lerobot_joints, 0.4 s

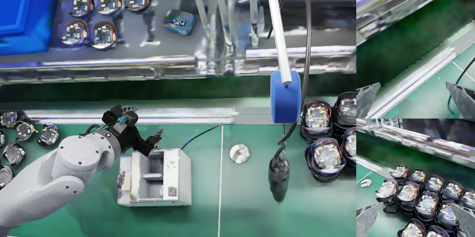R joints -3 41 -3 -98 61 10 63, 256 -506 301, 73 39 -56, 48 -88 2, 82. L joints 57 -38 -43 -132 -91 59 52, 407 77 193, 62 -28 -73, -57 -80 -17, 83. Camera 159 -199 966, 30 24 -92, 7 -97 -23
{"right_j1.pos": -3.2, "right_j2.pos": 40.8, "right_j3.pos": -2.7, "right_j4.pos": -97.8, "right_j5.pos": 61.2, "right_j6.pos": 9.7, "right_j7.pos": 63.1, "right_grip.pos": 99, "left_j1.pos": 57.3, "left_j2.pos": -38.1, "left_j3.pos": -43.0, "left_j4.pos": -132.4, "left_j5.pos": -90.6, "left_j6.pos": 59.1, "left_j7.pos": 51.6, "left_grip.pos": 100}

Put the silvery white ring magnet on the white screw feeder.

{"right_j1.pos": -3.2, "right_j2.pos": 40.8, "right_j3.pos": -2.7, "right_j4.pos": -97.8, "right_j5.pos": 61.2, "right_j6.pos": 9.7, "right_j7.pos": 63.1, "right_grip.pos": 99, "left_j1.pos": 34.3, "left_j2.pos": -40.2, "left_j3.pos": -24.0, "left_j4.pos": -130.9, "left_j5.pos": -104.2, "left_j6.pos": 59.5, "left_j7.pos": 56.5, "left_grip.pos": 100}
